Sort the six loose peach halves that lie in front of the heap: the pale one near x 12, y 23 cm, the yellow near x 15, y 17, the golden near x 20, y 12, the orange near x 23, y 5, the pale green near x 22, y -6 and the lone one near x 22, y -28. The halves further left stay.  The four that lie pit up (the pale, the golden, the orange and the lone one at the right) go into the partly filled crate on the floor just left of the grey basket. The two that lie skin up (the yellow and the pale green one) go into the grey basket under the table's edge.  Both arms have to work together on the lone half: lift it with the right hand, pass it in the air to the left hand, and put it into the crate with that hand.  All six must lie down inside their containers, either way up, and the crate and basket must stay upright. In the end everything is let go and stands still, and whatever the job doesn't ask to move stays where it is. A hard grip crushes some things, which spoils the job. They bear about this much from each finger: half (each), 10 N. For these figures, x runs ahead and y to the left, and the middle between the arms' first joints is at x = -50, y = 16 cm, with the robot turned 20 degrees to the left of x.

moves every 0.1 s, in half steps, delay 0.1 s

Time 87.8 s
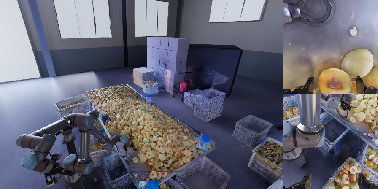C524 R376724421530587539593483468087 L484816574532583546444477580080

hold
hold
hold
hold
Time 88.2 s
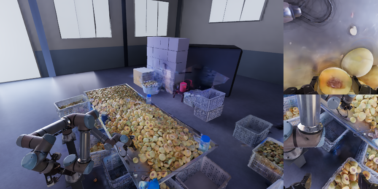C524 R376724421530587539593483468087 L484816574532583546444477580067

L500502500500500500492
L500502500500500500492
L500502500500500500492
hold
hold
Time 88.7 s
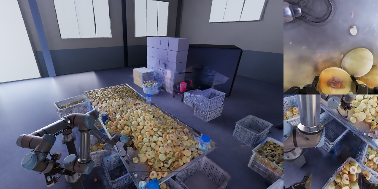C524 R376724421530587539593483468087 L484816574533583546444477580059

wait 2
L496502500
L488496501496500500500
L475490501490498502500
L455478500486496502500
